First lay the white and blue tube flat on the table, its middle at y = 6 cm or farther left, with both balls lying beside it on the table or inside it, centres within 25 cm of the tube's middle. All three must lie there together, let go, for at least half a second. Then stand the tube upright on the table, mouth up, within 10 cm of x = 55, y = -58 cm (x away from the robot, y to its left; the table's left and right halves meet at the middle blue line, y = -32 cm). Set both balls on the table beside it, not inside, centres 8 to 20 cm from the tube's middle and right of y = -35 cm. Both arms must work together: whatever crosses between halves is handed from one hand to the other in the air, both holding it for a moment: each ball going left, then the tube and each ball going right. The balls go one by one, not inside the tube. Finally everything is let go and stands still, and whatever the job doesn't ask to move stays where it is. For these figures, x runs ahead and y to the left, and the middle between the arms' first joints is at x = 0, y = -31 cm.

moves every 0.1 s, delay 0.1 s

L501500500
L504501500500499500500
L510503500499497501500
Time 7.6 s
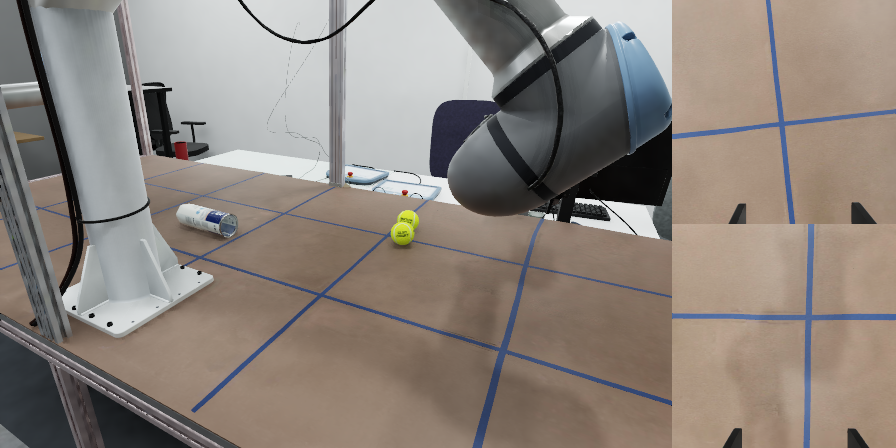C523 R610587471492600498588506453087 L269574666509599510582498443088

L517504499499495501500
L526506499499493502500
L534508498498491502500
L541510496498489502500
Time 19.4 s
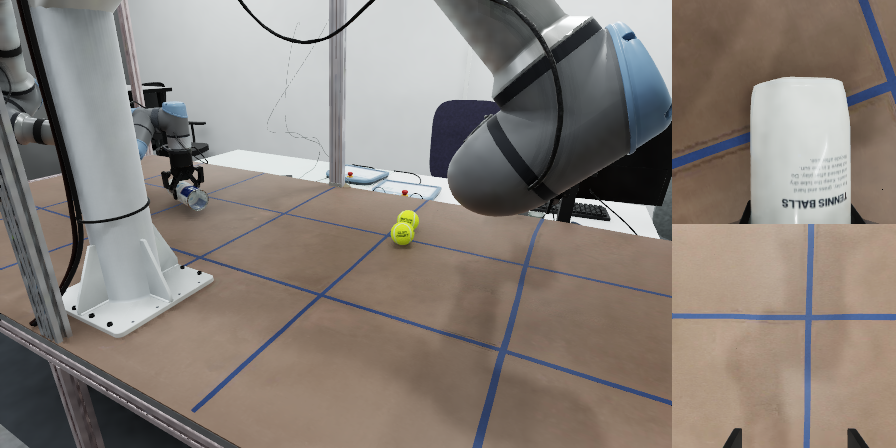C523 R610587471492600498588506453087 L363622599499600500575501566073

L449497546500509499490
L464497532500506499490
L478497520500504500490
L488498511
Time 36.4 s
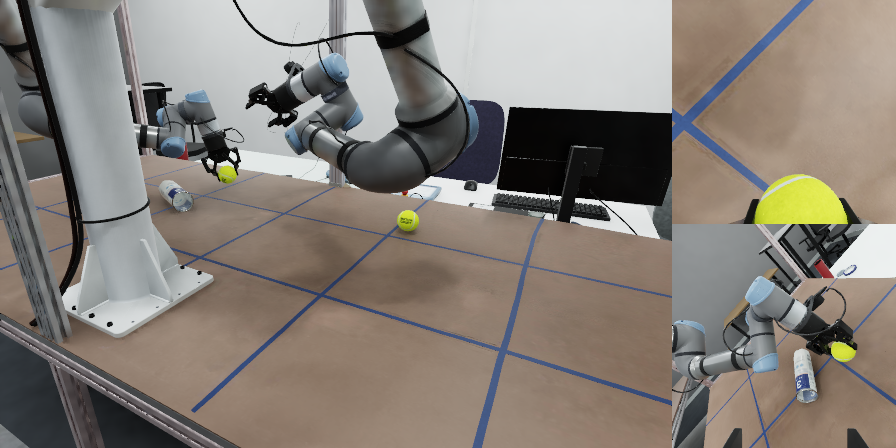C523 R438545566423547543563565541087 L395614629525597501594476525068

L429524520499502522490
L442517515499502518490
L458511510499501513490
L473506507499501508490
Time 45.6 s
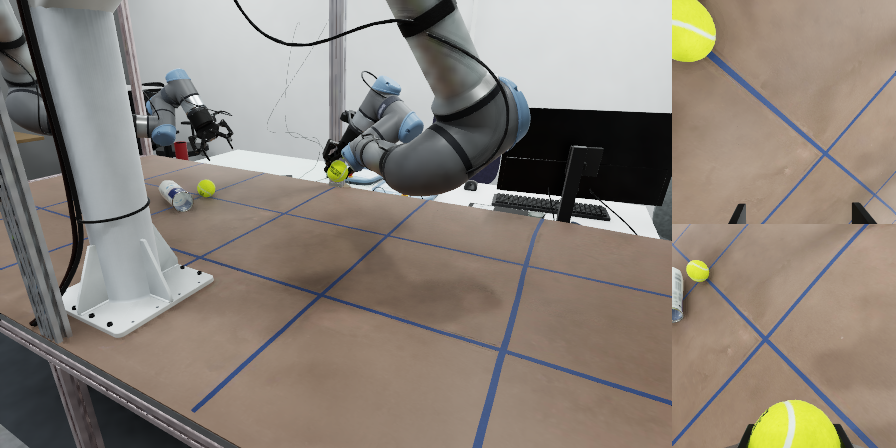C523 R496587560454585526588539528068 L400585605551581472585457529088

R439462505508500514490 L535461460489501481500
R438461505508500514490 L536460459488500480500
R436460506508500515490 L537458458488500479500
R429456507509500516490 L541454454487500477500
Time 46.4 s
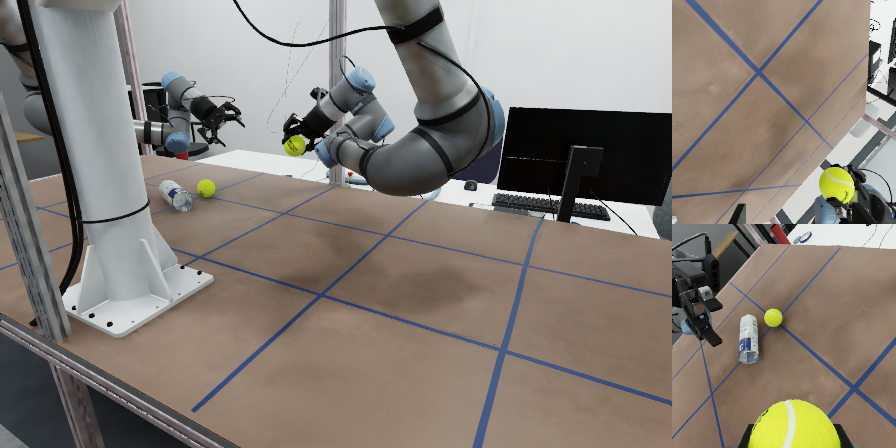C523 R462567563434566537575556535068 L420563584576550458565436540088

R429455506509500517490 L542453455487501477500
R433457506508500515490 L539456458488501478500
R440461505508500514490 L535460462489500481500
R458472504505500510490 L525472473492500486500
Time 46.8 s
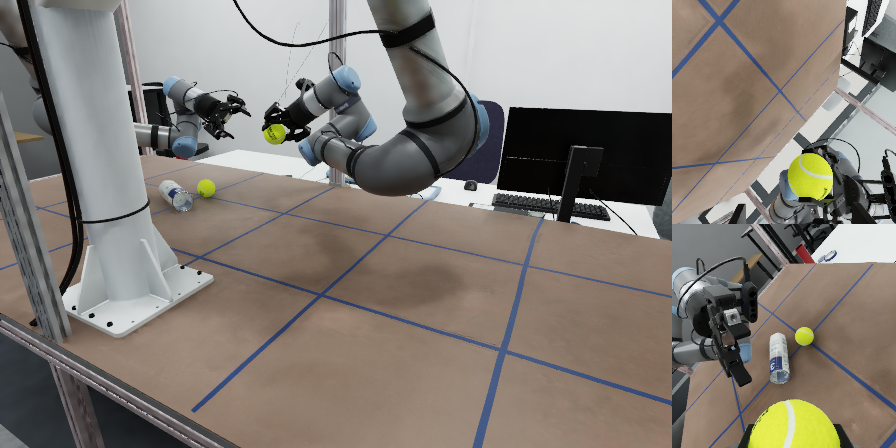C523 R447557565427554541568563539068 L429553574583532454553429547088

R473482502504500506490 L516482483495500491500
R485490501502500504490 L509490490497500495500
R493495501 L505495495
R497497500 L503498498
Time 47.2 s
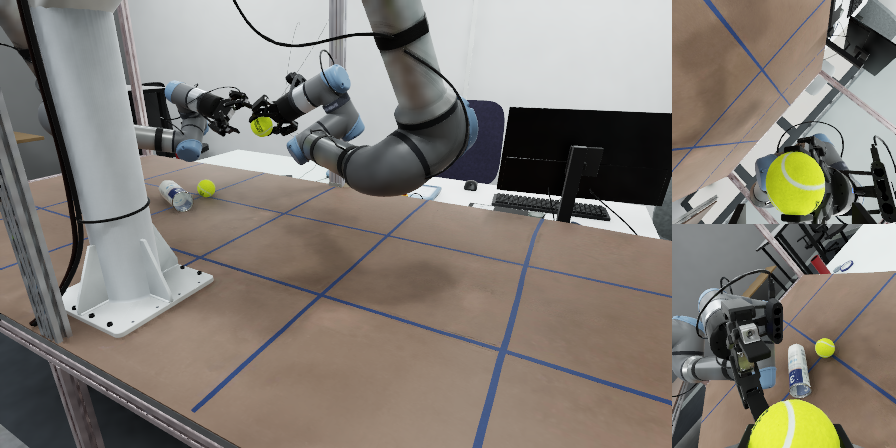C523 R438552566423548543563565541068 L433548568585522452547427550088

L502499499
hold
hold
hold
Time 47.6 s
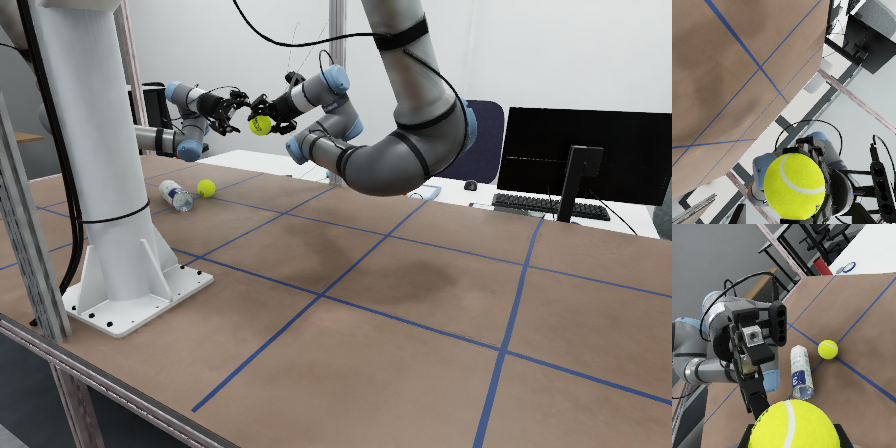C523 R438552566423547543563566541068 L434547568585521452546427551088

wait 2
R496500503 L504502498
R491499505 L509504496
R487498508 L513505494
R484496509 L516506492
R486497507 L513504494
R487497507 L512504494
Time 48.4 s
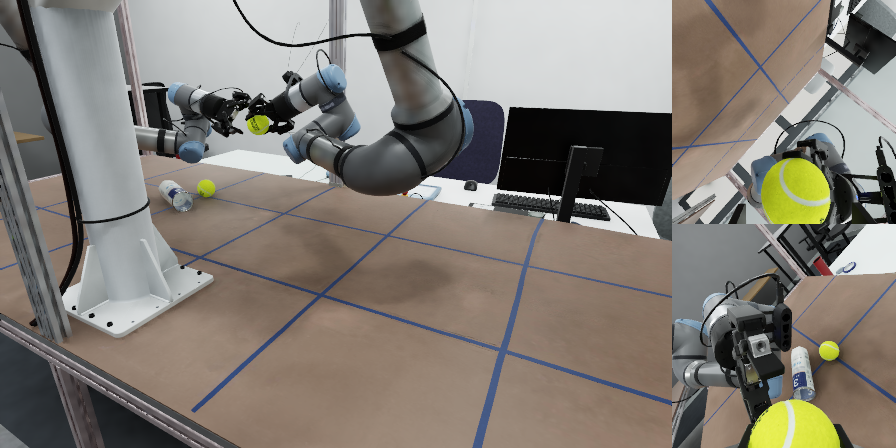C523 R435551567423547543563566541068 L437548567585521452546427551088

R488497507 L512503494
R490497506 L510503495
R491498505 L508502496
R494498503 L505501497500500500489
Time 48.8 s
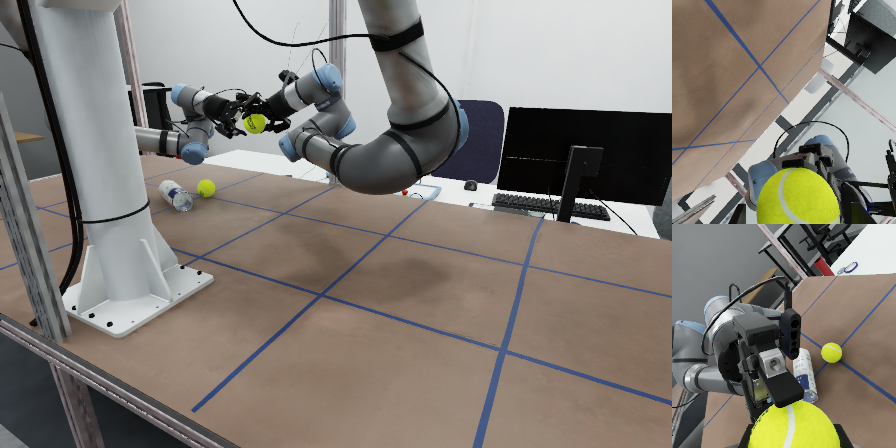C523 R433551569423547543563566541068 L439549565585521452546427551088

R496499502 L503501498500500500489
R498499501 L502500499500500500481
L501500499500500500481
L500500500500500500477
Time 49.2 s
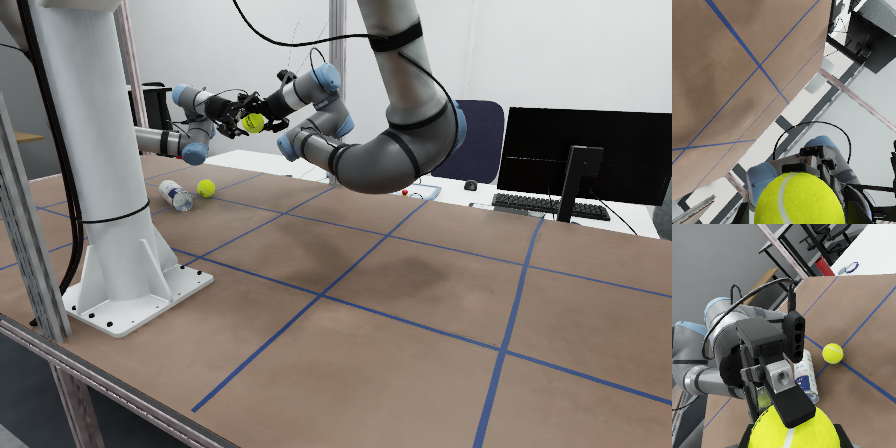C523 R432550569423547543563566541068 L440549565585521452546427551080

R499499500 L500500500500500500483
L500500500500500500460
L500499501500500500460
L500499501500500500460
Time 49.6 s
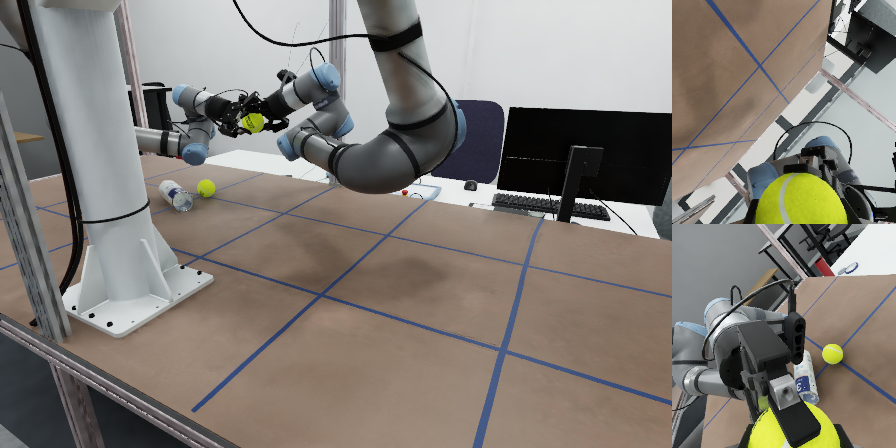C523 R432550570423547543563566541068 L441549564585521452546427551068

L500499501500500500460
R499498499500500500520 L500498500
R499498499500500500520
R499498499500500500520
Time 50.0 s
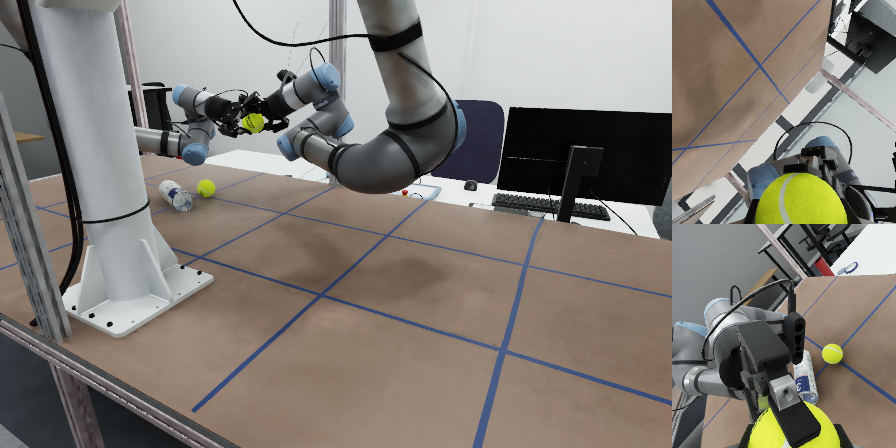C523 R432550570423547543563566541068 L441550564585521452546427551068

R499498499500500500520 L500498500
R504494497500500500518 L495494503
R510492494 L489491506
R517486490 L482485510
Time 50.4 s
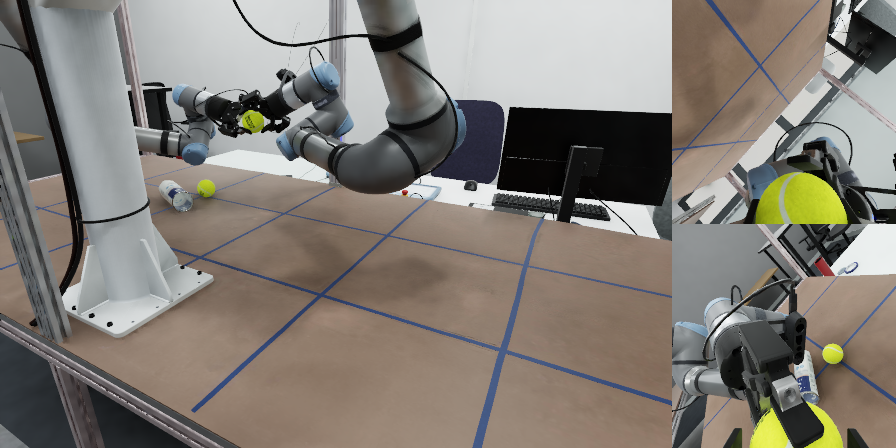C523 R431550569423547543563566541087 L441549564585521452546427551068

R525483488 L476482515
R522486489 L479485513
R517490492 L484489509
R511494495 L490494506
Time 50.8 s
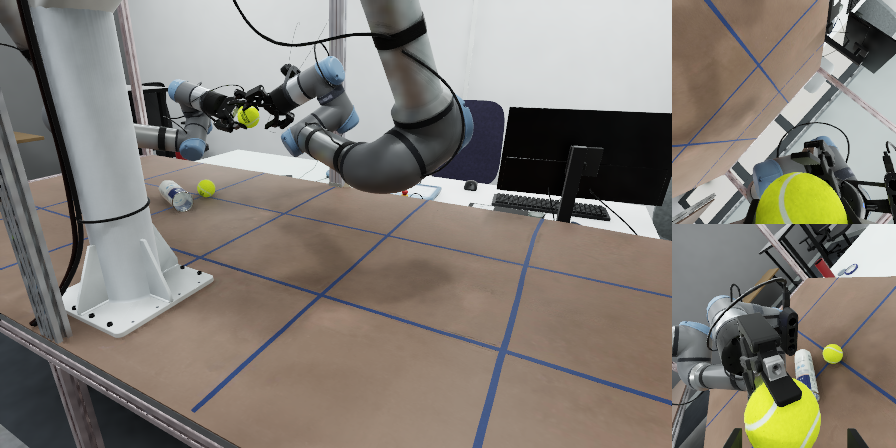C523 R435546567423547543563566541087 L436545567585521452546427551068

R507497498 L494497504
R504499499 L496498503
R503500499 L497499502
L498499502
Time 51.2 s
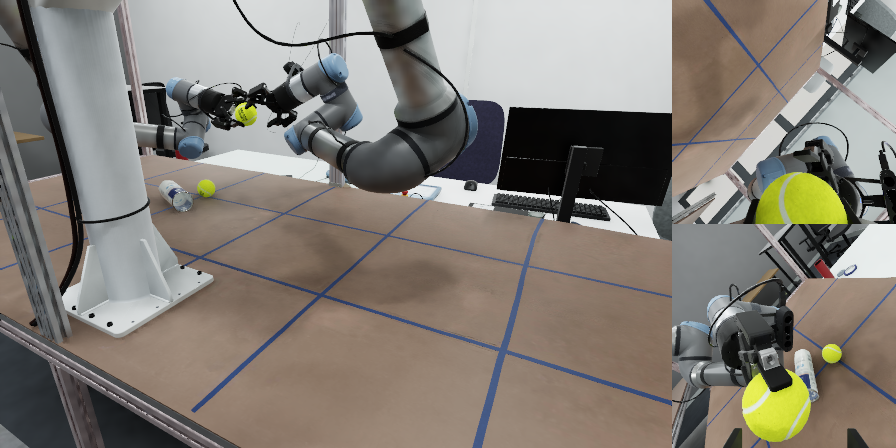C523 R437545566423547543563566541087 L435544568585521452546427551068

hold
hold
hold
hold
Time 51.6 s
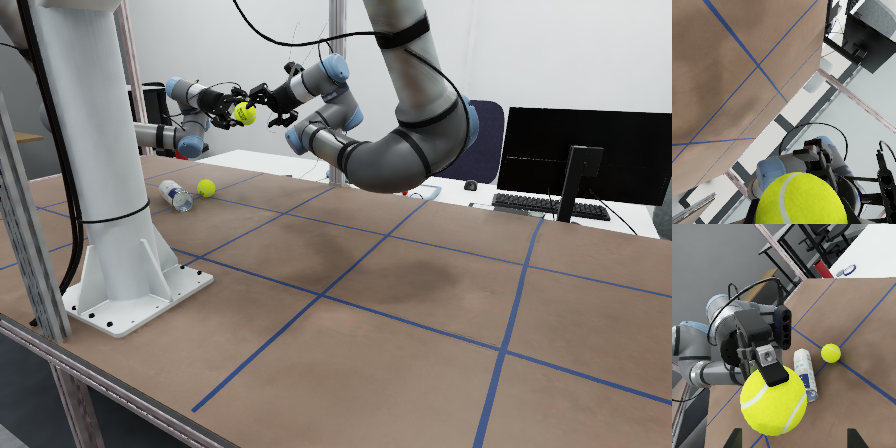C523 R438545566423547543563566541087 L434544568585521452546427551068

hold
L501502500
L503505503501499502490
L506511507503497504490
L509518512505495506490
L511526518508493509490
L512534524510492511490
L512543529512491514490
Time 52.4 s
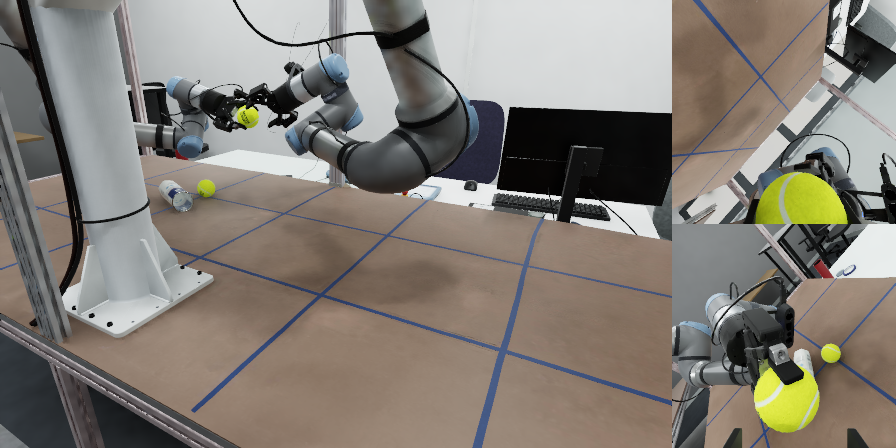C523 R438545566423547543563566541087 L436548571586527456548428550068

L511551533514491517490
L508559538516490520490
L503566541517491522490
L496572544518491525490
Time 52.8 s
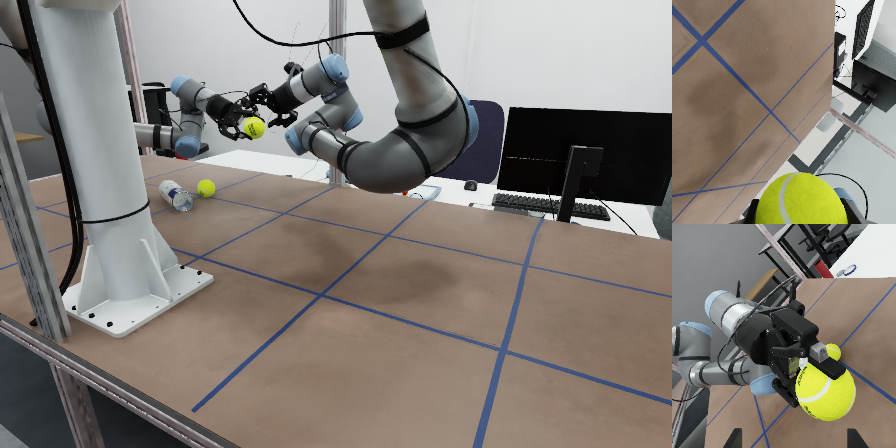C523 R437545566423547543563566541087 L439559579584542467554429546068

L488577546518493527490
L479580547518494529490
L469582547518496531490
L460582546517497533490
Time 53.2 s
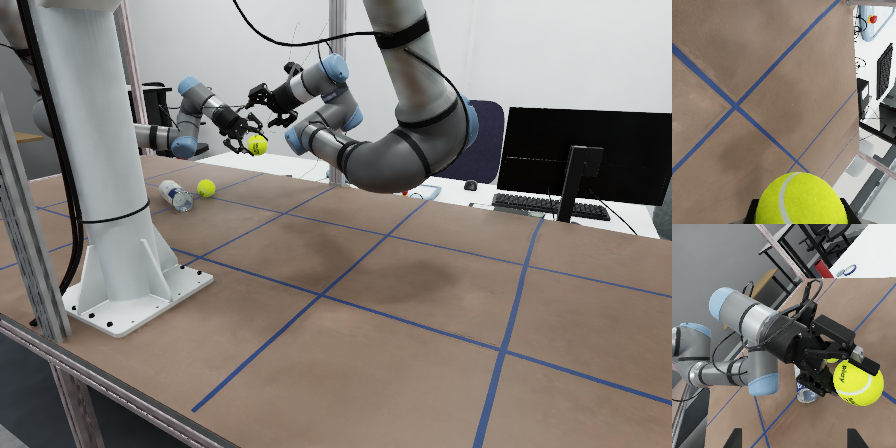C523 R437545566423547543563566541087 L437577590575564480565435539068

L451580544516499534490
L443577541514500535490
L436572537513501535490
L430566533511503534490
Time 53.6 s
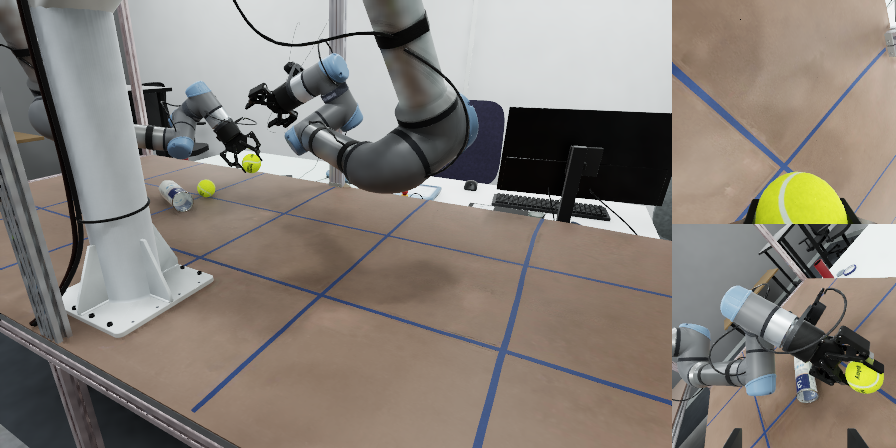C523 R437545566423547543563566541087 L426596602554584492581451533068

L427559528509504533490
L426552523506504532490
L428545519504504530490
L432538515503504528490
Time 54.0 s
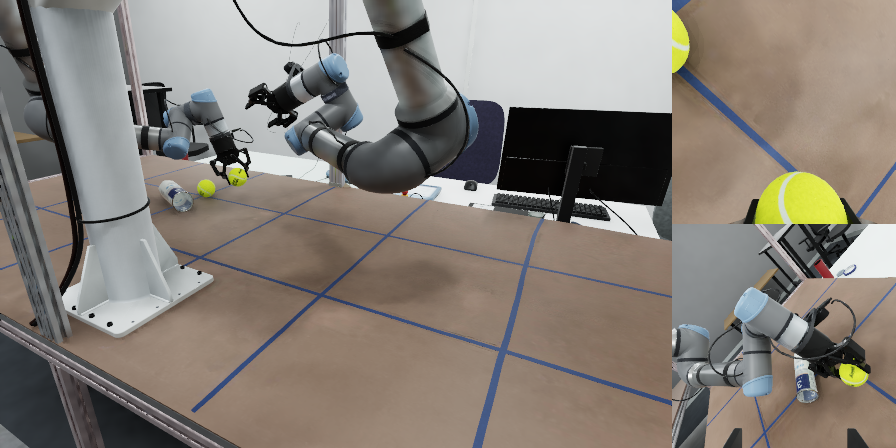C523 R437545566423547543563566541087 L410611610529596499592472527068

L438531511502504524490
L446524508501504521490
L456518505500504516490
L468513503500503512490
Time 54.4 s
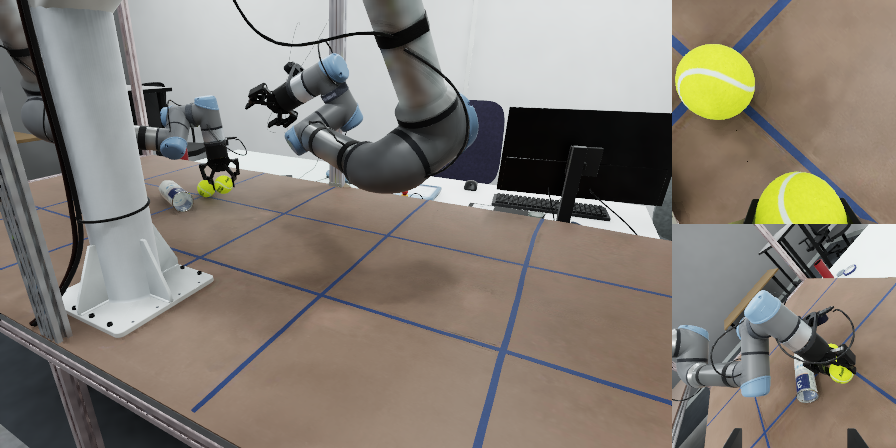C523 R437545566423547543563566541087 L394619613508600500597492524068

L479508501500502508490
L488505500500501505490
L494503499
L497502498
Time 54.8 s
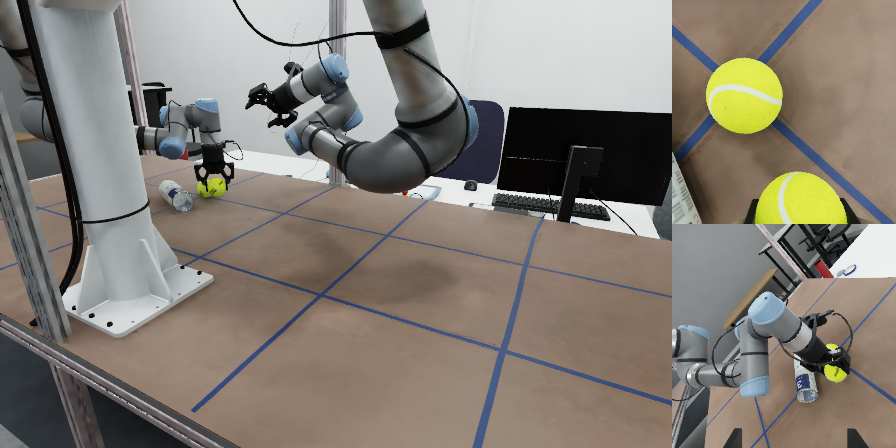C523 R437545566423547543563566541087 L388621614501600500597499522068

L499502498
L499501498
L500501498
hold
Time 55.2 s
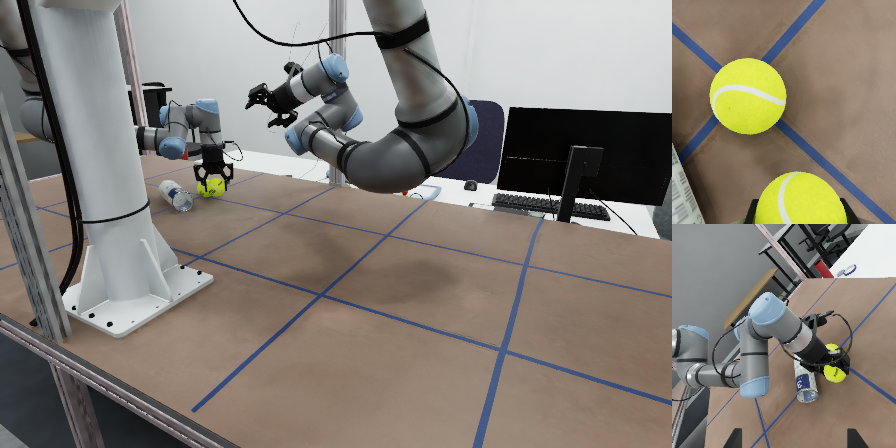C523 R437545566423547543563566541087 L388621614499600500597500522068

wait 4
L500503500
L500507500
L500511501
L500514501
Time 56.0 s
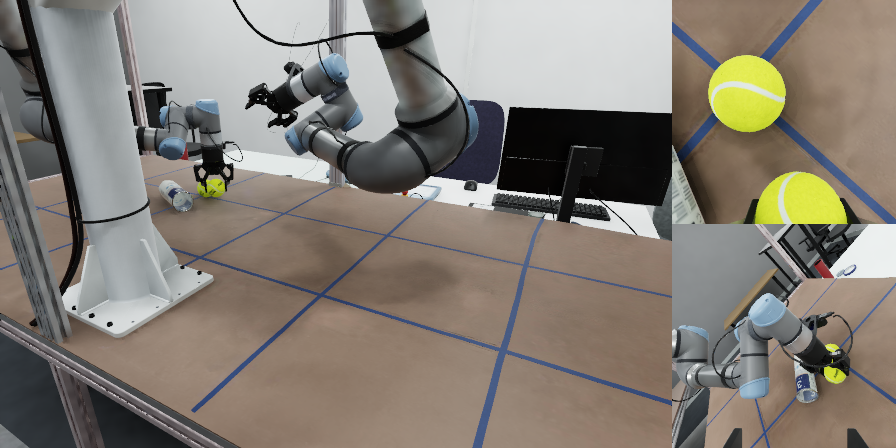C523 R437545566423547543563566541087 L388622614499600500598500522068

L500515501
L500515501
L501512500
L500510500
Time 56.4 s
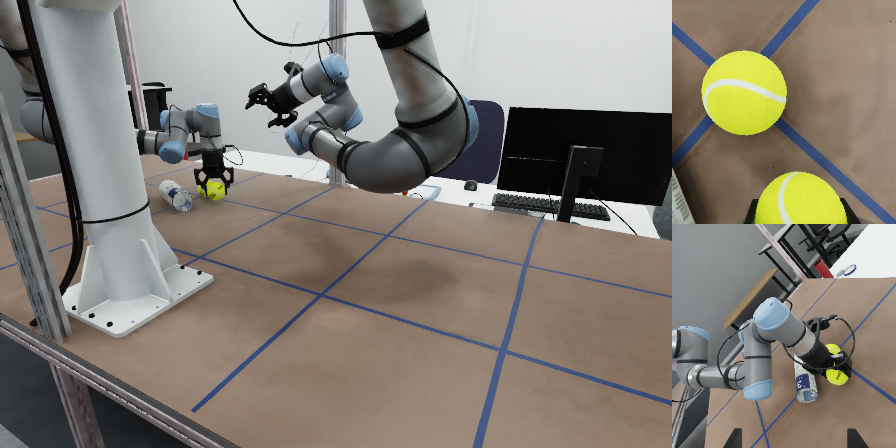C523 R437545566423547543563566541087 L388625614499600500598501522068

L500506500500500500520
L501504500500500500520
L501502500500500500520
L501501500500500500520
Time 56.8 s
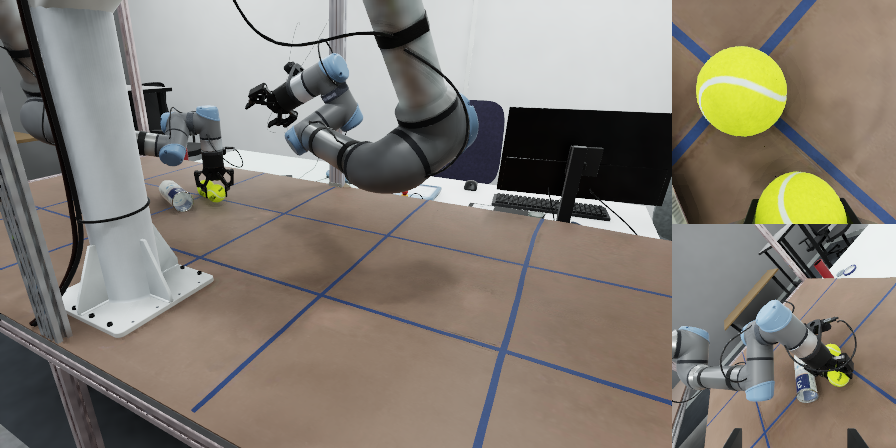C523 R437545566423547543563566541087 L387627614499600500598501522068

L501489500500500500520
L500478501500500500507
L492460499500497500500
L484444499500495499500
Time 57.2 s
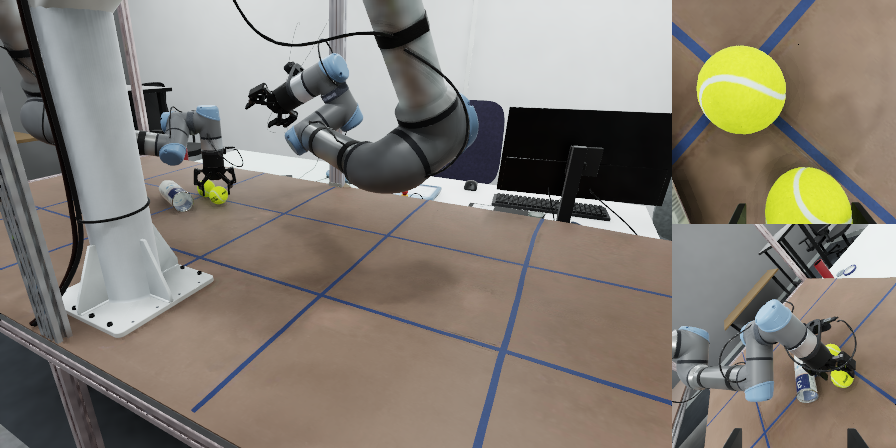C523 R437545566423547543563566541087 L388625613499600500598501522087

L465441496500489500500
L450442494500484500500
L437445491500480500500
L430448490500477500500
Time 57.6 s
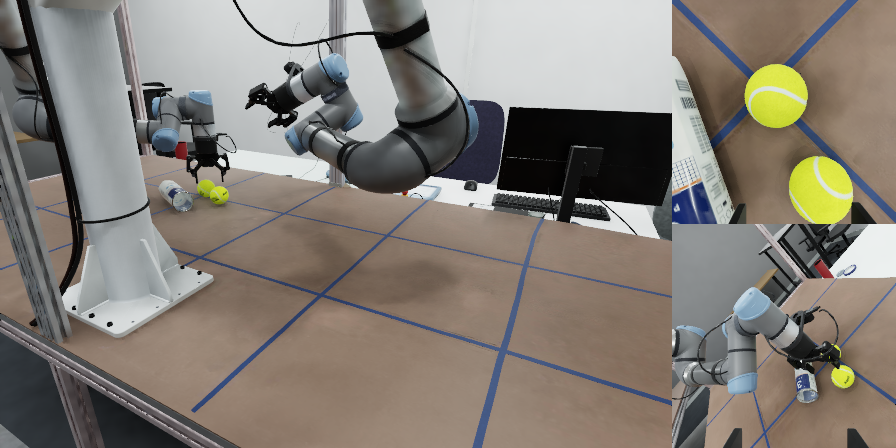C523 R437545566423547543563566541087 L381612612500600500596500529087

L426450489500476500500
L424451488500476500500
L433457489500479500500
L442463491500481500500
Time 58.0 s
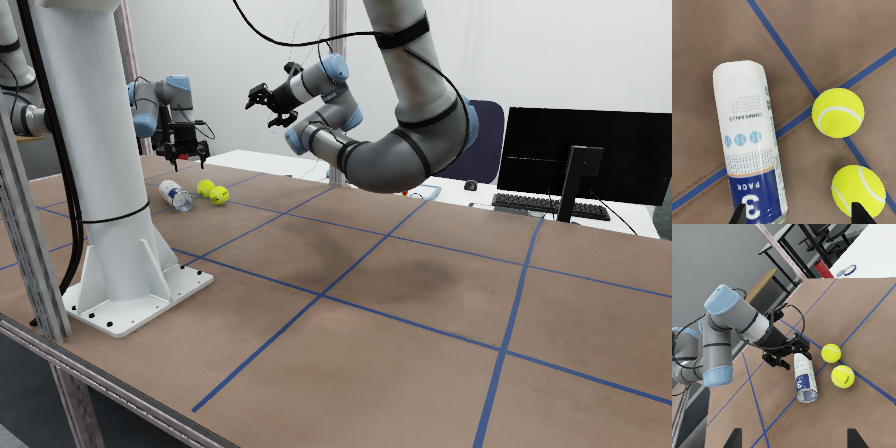C523 R437545566423547543563566541087 L364600610500600500588500547087

L459474494500487500500
L474483496500491500500
L485490498500495500500
L492494499
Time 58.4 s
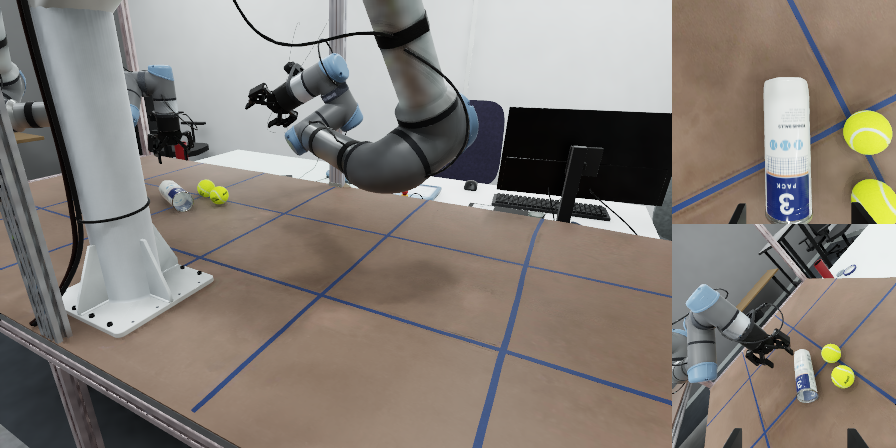C523 R437545566423547543563566541087 L353593608500600500582500557087

L496497500
L497498501
L498499501
hold
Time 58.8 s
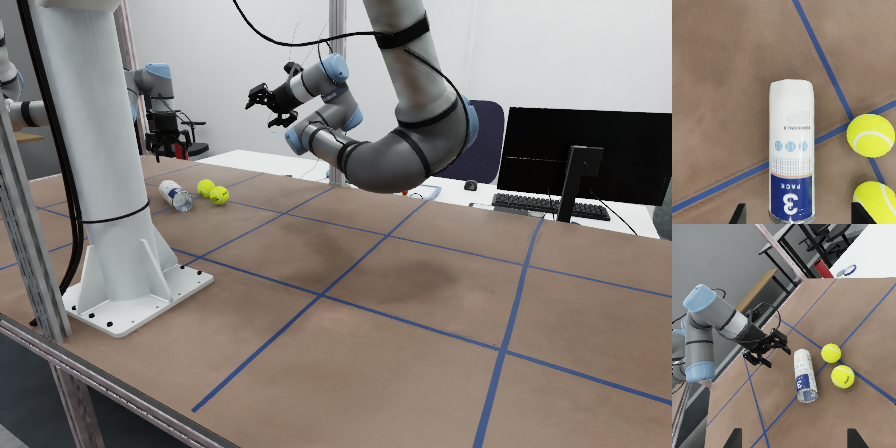C523 R437545566423547543563566541087 L352592608500600500581500558087

hold
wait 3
R498499500
R495498500500504499500
R490496498499508498500
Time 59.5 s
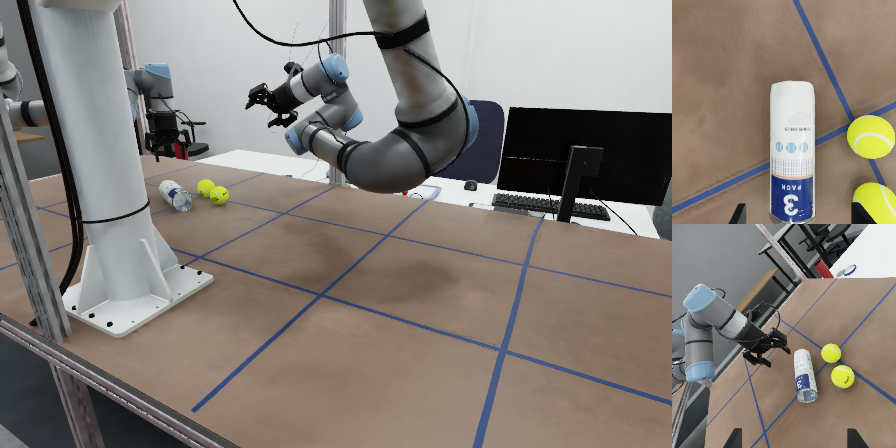C523 R437545566423547543563566541087 L352592608500600500581500559087

R485494495499513497500
R484493489498517495500
R486491483498521493500
R492491475498523490500
